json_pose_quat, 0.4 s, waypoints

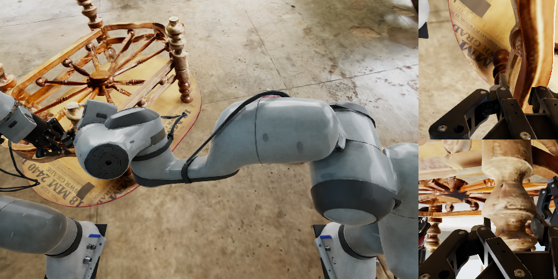R 275 362 365, 63 56 -54, -67 74 -1, 51. L 246 463 260, 4 -24 -97, 99 10 1, 23. Camera -108 -8 906, 51 1 -86, 1 -100 -1
{"right": {"position": [0.275, 0.362, 0.365], "rotation": [0.448, -0.316, 0.819, 0.169], "gripper": 0.051}, "left": {"position": [0.246, 0.463, 0.260], "rotation": [0.094, 0.666, 0.736, -0.077], "gripper": 0.023}}

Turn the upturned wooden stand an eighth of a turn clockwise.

{"right": {"rotation": [0.447, -0.316, 0.820, 0.169], "gripper": 0.081}, "left": {"position": [0.242, 0.464, 0.258], "rotation": [0.087, 0.666, 0.737, -0.080], "gripper": 0.000}}
